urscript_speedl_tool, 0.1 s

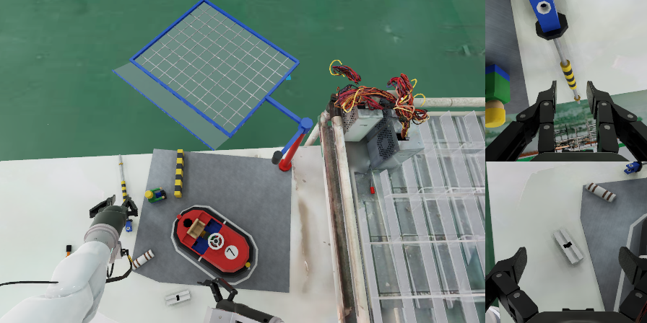R -100 834 -82, -80 56 20, 24 -1 97, 98. L -329 872 197, -18 81 56, -98 -17 -7, 34. Camera 918, 4 94 34, 100 -4 0

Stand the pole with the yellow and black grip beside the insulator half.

speedl(in_tool([0.000, 0.000, 0.000, 0.00, 0.00, 0.00]), a=5) # right
rq_move(4) # right
speedl(in_tool([0.000, 0.000, 0.000, 0.00, 0.00, 0.00]), a=5) # left
rq_move(167) # left
